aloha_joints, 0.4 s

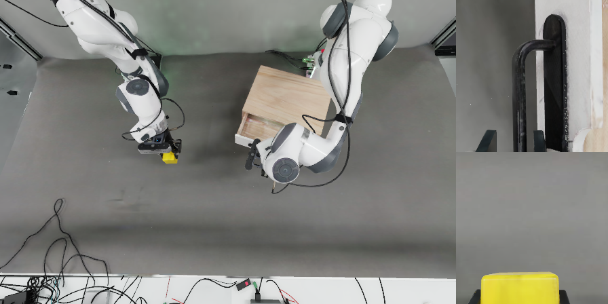R joints 30 5 -4 -134 -18 156 45, 517 -258 169, 31 1 -95, 0 -100 -1, 52. L joints -20 42 -14 -72 -2 94 78, 530 161 155, -41 0 -91, -86 33 38, 27. Camera 823 27 1040, -34 -4 -94, 0 100 -4
[-0.348, 0.738, -0.251, -1.261, -0.038, 1.641, 1.367, 0.32, 0.526, 0.091, -0.063, -2.345, -0.318, 2.724, 0.785, 0.62]

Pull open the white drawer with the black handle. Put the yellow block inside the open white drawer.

[-0.357, 0.798, -0.245, -1.050, -0.019, 1.498, 1.373, 0.32, 0.522, 0.093, -0.062, -2.346, -0.308, 2.727, 0.760, 0.14]
